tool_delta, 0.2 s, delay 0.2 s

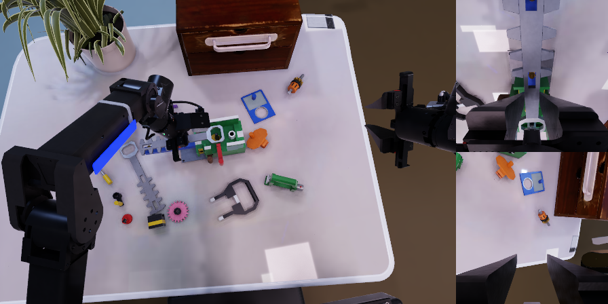R 282 467 223, -23 81 54, -15 -58 80, 39. L -137 664 255, 26 96 6, -16 -2 99, 22. Camera 759, -2 95 30, 100 2 0

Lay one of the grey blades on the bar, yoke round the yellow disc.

R500500500500500500499 L506500512500502501488
